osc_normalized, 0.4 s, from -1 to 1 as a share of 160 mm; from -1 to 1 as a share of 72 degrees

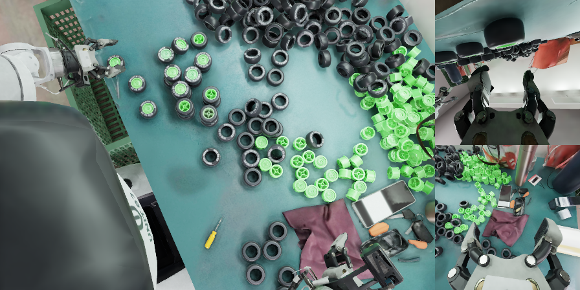R 463 -247 235, 81 11 -58, 15 -99 1, 120. L 168 465 76, 90 -8 -42, 18 97 19, 67. Camera 227 -46 1029, 8 18 -98, 91 -43 0

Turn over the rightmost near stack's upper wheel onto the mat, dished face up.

[0.000, 0.000, 0.000, 0.000, 0.000, 0.000, -1.00, 0.010, -0.023, 0.051, 0.486, -0.044, -0.224, 0.01]
